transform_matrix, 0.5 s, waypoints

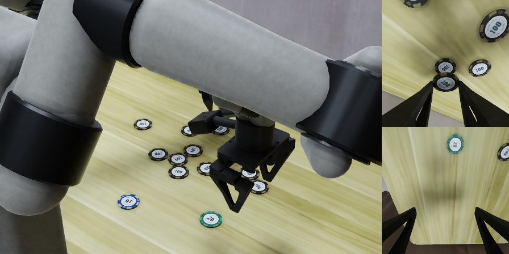R 304 -189 135, -1 -2 -100, 100 -2 -1, 89. L 568 47 48, 11 10 -99, -68 73 0, 39. Camera -343 -554 768, 66 49 -57, 60 -80 0
right matrix: 0.024 1.000 -0.008 0.304 0.999 -0.024 -0.022 -0.189 -0.022 -0.008 -1.000 0.135; gripper: 0.089
left matrix: -0.723 -0.683 0.106 0.568 -0.676 0.730 0.100 0.047 -0.145 0.001 -0.989 0.048; gripper: 0.039

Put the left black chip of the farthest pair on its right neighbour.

right matrix: 0.024 1.000 -0.007 0.303 0.999 -0.024 -0.022 -0.191 -0.022 -0.007 -1.000 0.134
left matrix: -0.723 -0.682 0.105 0.569 -0.675 0.731 0.100 0.047 -0.145 0.001 -0.989 0.043; gripper: 0.033
